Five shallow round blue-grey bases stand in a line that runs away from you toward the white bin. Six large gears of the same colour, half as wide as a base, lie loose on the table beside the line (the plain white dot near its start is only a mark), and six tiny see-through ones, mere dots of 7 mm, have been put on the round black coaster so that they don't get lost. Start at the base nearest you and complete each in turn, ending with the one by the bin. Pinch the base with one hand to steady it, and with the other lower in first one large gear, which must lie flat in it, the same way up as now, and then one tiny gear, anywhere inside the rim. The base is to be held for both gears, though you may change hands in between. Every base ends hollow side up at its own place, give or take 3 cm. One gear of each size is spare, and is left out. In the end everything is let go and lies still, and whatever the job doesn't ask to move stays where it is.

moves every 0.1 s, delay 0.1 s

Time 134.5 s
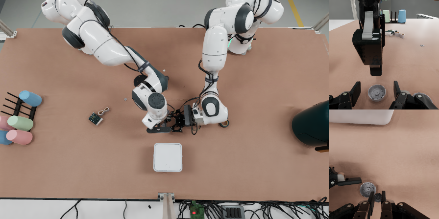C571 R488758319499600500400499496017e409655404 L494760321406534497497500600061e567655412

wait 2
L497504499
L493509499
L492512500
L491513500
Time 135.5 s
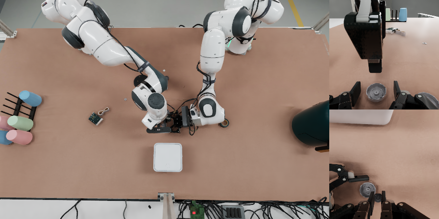C571 R487758319500600500400500496017e409655404 L491764321406534496496500600061e566659411

L497503499
L499502499
hold
hold
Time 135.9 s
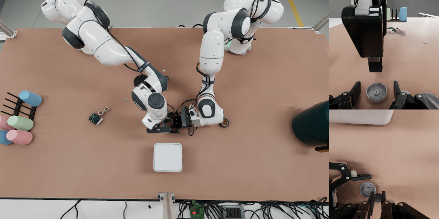C571 R487758319500600500400500496017e409655404 L490765321406534496496500600061e566660411

hold
R502503501 L500500500500500500460
R505505501 L499500500500500500460
R510510501 L499500500500500500460
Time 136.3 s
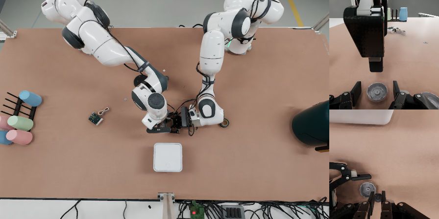C571 R487758320500600500400500496017e409655404 L490765321406534496496500600052e566660411

R515513500 L500500500500500500460
R517515499 L500500501500500500464
R518516498 L500501501500500500464
R516514498 L500500501500500500464
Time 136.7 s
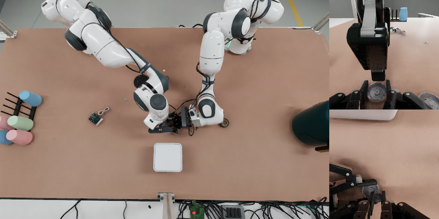C571 R490761320500600501400500496017e410659404 L490765321406534496496500600035e566660411

R514511497
R510506497
R507501497
R505499497
